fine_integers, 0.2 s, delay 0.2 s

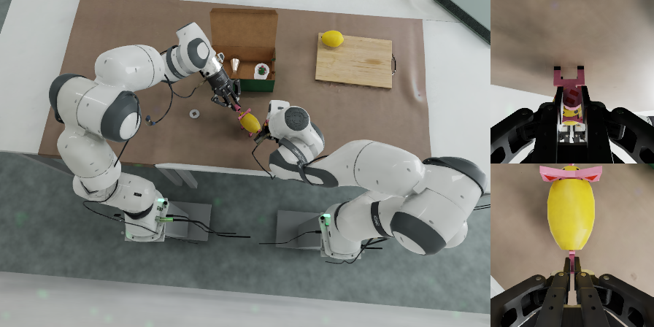R 283 -51 77, 21 24 -95, 74 -67 0, 7. L 391 64 71, -47 -53 -71, 74 -68 2, 22. Camera -141 -8 1182, 26 1 -97, 8 -100 1
28288,-5066,7669,-27236,-12011,-4409,712,39096,6423,7067,24203,10516,-9915,2211

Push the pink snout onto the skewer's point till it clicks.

28299,-5049,7689,-27236,-12035,-4435,0,38103,6167,7064,24210,10822,-9874,40
